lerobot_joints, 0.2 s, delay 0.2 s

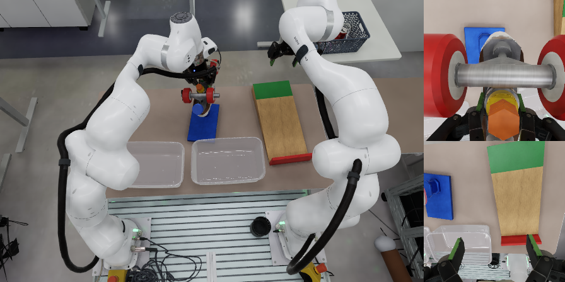R joints 0 3 7 -82 5 86 10, 561 -316 380, 0 10 -100, 0 -100 -10, 88. L joints -49 17 18 -78 -14 99 -17, 535 3 292, -1 -17 -98, -17 -97 17, 45. Camera -146 5 1179, 43 -3 -90, -5 -100 1
{"right_j1.pos": 0.1, "right_j2.pos": 3.1, "right_j3.pos": 6.9, "right_j4.pos": -82.3, "right_j5.pos": 5.4, "right_j6.pos": 86.2, "right_j7.pos": 10.1, "right_grip.pos": 100, "left_j1.pos": -49.2, "left_j2.pos": 16.8, "left_j3.pos": 18.3, "left_j4.pos": -78.1, "left_j5.pos": -14.1, "left_j6.pos": 99.0, "left_j7.pos": -17.2, "left_grip.pos": 52}

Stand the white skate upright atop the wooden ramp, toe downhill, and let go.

{"right_j1.pos": 0.5, "right_j2.pos": 3.6, "right_j3.pos": 7.2, "right_j4.pos": -77.2, "right_j5.pos": 11.6, "right_j6.pos": 82.5, "right_j7.pos": 12.1, "right_grip.pos": 100, "left_j1.pos": -47.5, "left_j2.pos": 12.8, "left_j3.pos": 18.0, "left_j4.pos": -84.5, "left_j5.pos": -21.1, "left_j6.pos": 104.7, "left_j7.pos": -13.2, "left_grip.pos": 6}
